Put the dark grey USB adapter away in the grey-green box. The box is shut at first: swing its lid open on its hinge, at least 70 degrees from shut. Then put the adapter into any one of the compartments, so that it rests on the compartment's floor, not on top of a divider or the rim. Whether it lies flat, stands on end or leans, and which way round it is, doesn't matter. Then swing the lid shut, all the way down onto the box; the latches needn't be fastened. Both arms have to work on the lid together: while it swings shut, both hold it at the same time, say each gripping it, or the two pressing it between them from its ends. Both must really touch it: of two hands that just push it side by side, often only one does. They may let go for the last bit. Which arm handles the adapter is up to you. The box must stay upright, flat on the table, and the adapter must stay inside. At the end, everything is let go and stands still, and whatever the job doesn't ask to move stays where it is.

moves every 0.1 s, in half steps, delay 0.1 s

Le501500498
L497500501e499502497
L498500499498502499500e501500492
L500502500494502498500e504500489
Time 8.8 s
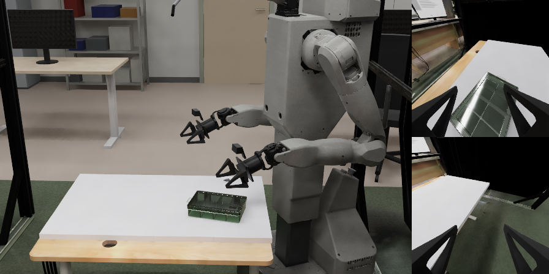C520 R476689755413537466464501593089e626677807 L514687641412535468466501594089e662679699

L503504499493502495500e509498482
L503504497493502495500e511498476
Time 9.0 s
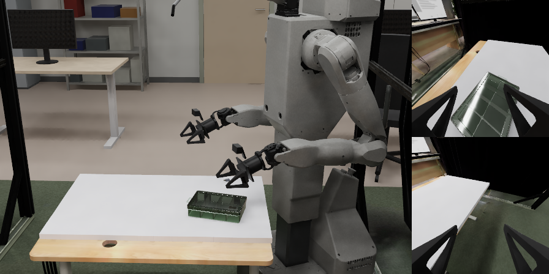C520 R476689755413537466464501593089e626677807 L514687640412535467467504594089e663678697

L505506498491504495500e514496473
L507508498489504494500e515494469
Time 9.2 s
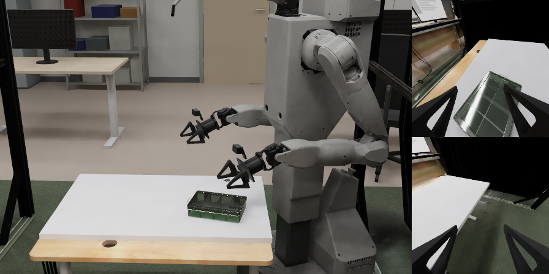C520 R476689755413537466464501593089e626677807 L515688639413536467468507594089e665678695

L508508496487504493500e518494466
L508508496486504493500e520492462
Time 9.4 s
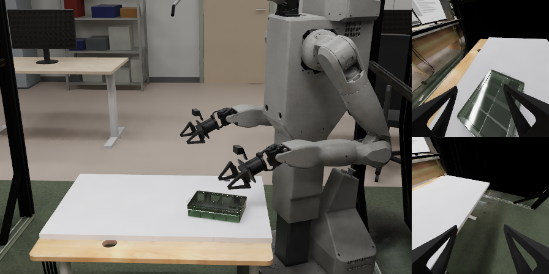C520 R476689755413537466464501593089e626677807 L516689639413536467469512594089e667677692

L510508495484504492500e521490459
L512508496484506492500e523488455
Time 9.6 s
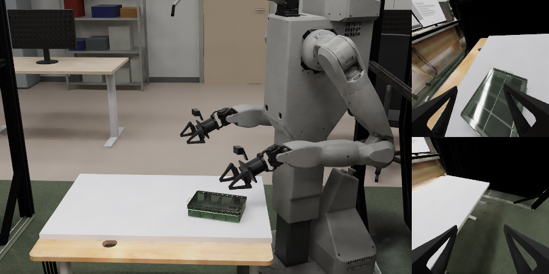C520 R476689755413537466464501593089e626677807 L517689638414537465470519594089e669676688

L513508494482508491500e524486451
L513508492482508491500e523484449
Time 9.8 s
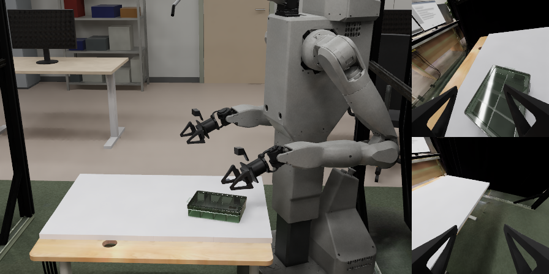C520 R476689755413537466464501593089e626677807 L520691637414538465474527593089e672675682

L513506494480506491500e524482445
L512506496480508491500e522480444
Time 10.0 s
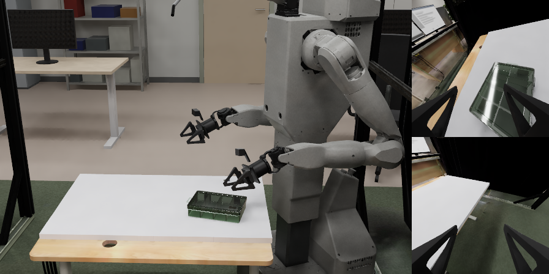C520 R476689755413537466464501593089e626677807 L521691636415537464477535591089e674673677

L514506497480510491500e523478442
L515506493477508492500e523476440
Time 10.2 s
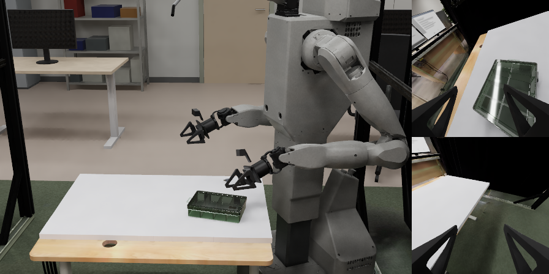C520 R476689755413537466464501593089e626677807 L522691635415538464480540589089e676671673

L515506495477510492500e522472438
L514506497478512490500e520470437
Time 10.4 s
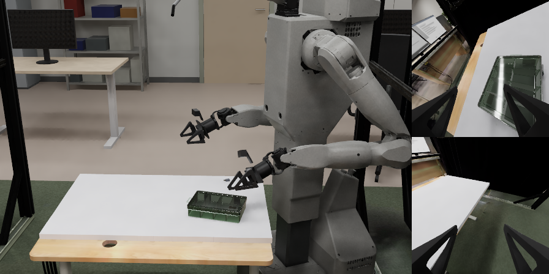C520 R476689755413537466464501593089e626677807 L524692635415537463484548586089e679669667

L515504493476510491500e519468435
L516502497475510493500e517466434
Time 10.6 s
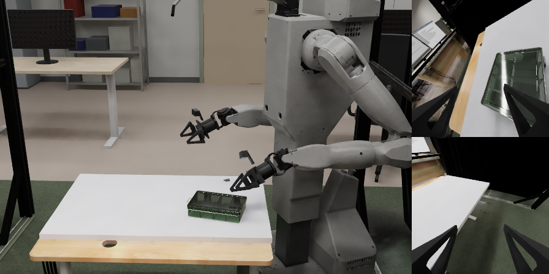C520 R476689755413537466464501593089e626677807 L526692634414536463489558581089e681665659

L515504499476512491500e517464434
L516502497476514491500e515462435
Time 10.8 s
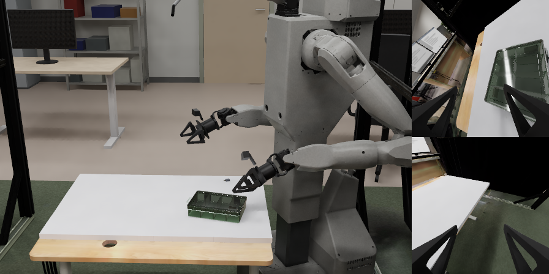C520 R476689755413537466464501593089e626677807 L528693634414535464494565576089e683661653

L516500497477514494500e511460434
L515500499477514494500e509458433
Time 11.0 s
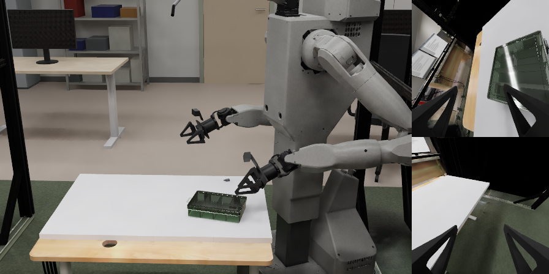C520 R476689755413537466464501593089e626677807 L529692633413534464498570572089e684658648

L516502504477514494500e507456434
L515500501477514494500e504456436
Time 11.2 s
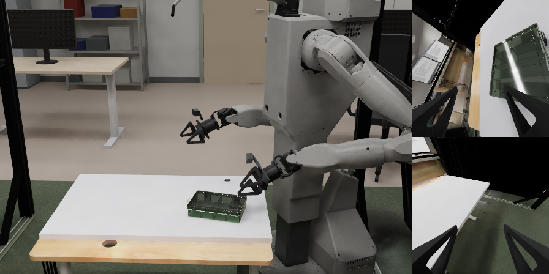C520 R476689755413537466464501593089e626677807 L531692633412533466504577564089e685653640

L514500503477516494500e501454437
L514500503476516496500e499454438
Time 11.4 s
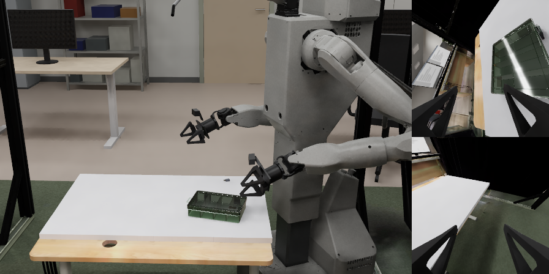C520 R476689755413537466464501593089e626677807 L532692633411532467508581559089e685649636

L515500505478516496500e496452439
L514500507479516494500e493452442
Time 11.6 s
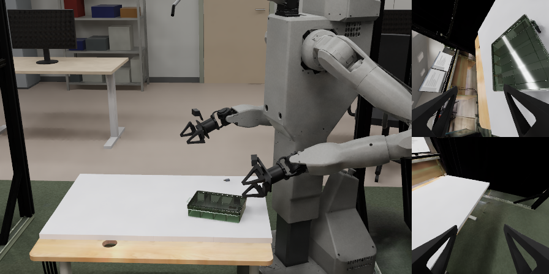C520 R476689755413537466464501593089e626677807 L534692634410531469511585552089e685644630

L514500507479516494500e492452444
L514498507480516497500e489452447
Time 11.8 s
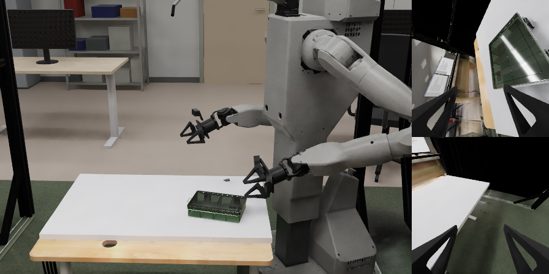C520 R476689755413537466464501593089e626677807 L535692635409530472516588544089e684640624

L514500507480516497500e488452449
L514500509482516496500e486452450
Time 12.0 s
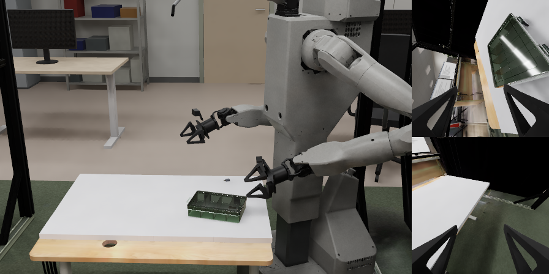C520 R476689755413537466464501593089e626677807 L537692636407529476519592535089e683634618

L514500509482516496500e485454454
L514498509484516498500e484454456
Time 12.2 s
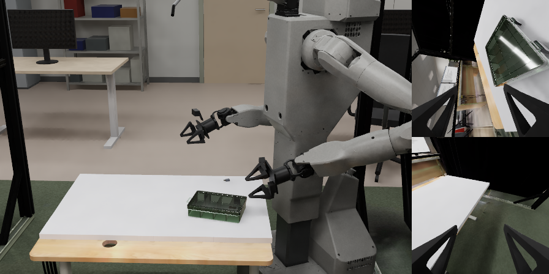C520 R476689755413537466464501593089e626677807 L538691637406528480522593528089e682630614

L515500512484516498500e483456460
L515502512486516497500e482458462
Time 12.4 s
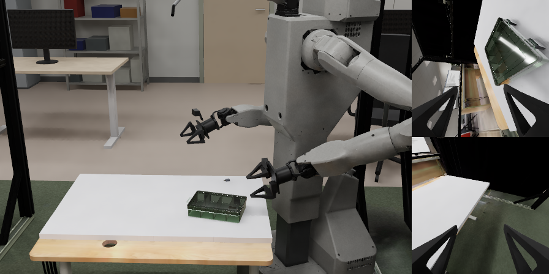C520 R476689755413537466464501593089e626677807 L539691638405528483523594523089e680626611

L512500508486516497500e481460465
L512500508488514498500e480464467
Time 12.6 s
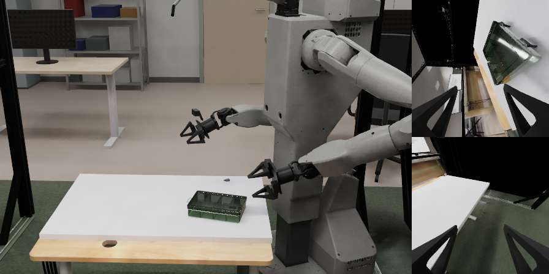C520 R476689755413537466464501593089e626677807 L541691638405528487525595516089e678621607

L513500511489514500500e481466470
L513500511490512499500e482468474
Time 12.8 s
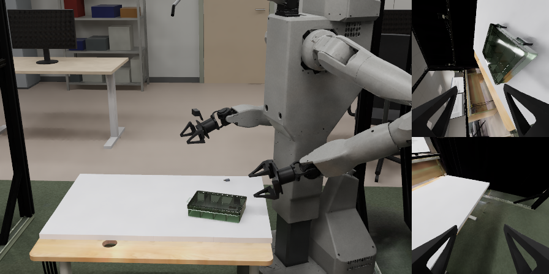C520 R476689755413537466464501593089e626677807 L542691639404527490526596512089e677619604

L510500508490512499500e483472477
L508500507492510499500e482474479
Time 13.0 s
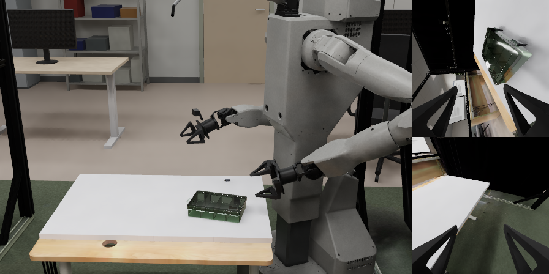C520 R476689755413537466464501593089e626677807 L543691641404527494527596507089e675615602

L510502508494510500500e483478481
L508502507494508498500e486480485
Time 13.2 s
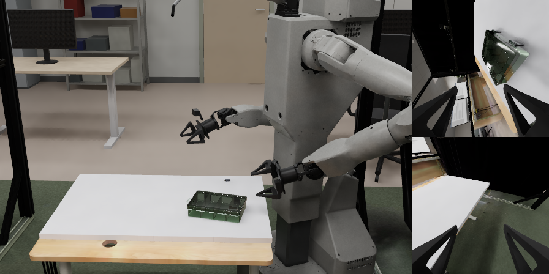C520 R476689755413537466464501593089e626677807 L544691642404527496527596504089e674613600

L505500504494506500500e490484488
L504500501496506501500e491488490
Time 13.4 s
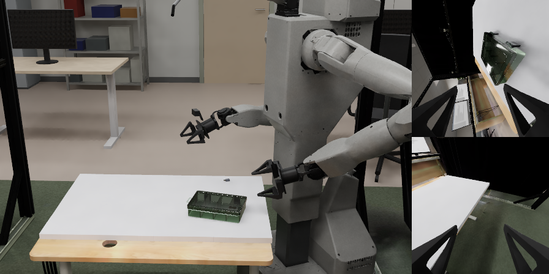C520 R476689755413537466464501593089e626677807 L545691642404528498528596501089e673612599

L504500501e494492494
Le495494496
